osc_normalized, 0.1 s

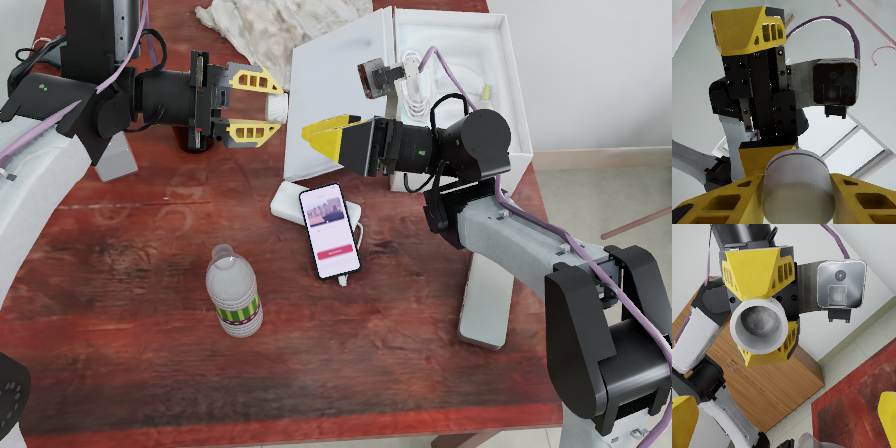R 413 -7 332, 0 99 17, 70 12 -70, 93. L 421 42 373, 7 -98 -19, 69 -9 72, 32. Camera -2 -5 830, 51 -4 -86, -2 -100 4

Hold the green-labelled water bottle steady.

[-0.070, 0.024, -0.118, 0.006, -0.034, -0.105, -1.00, -0.051, 0.042, -0.037, 0.098, 0.025, 0.046, 0.58]
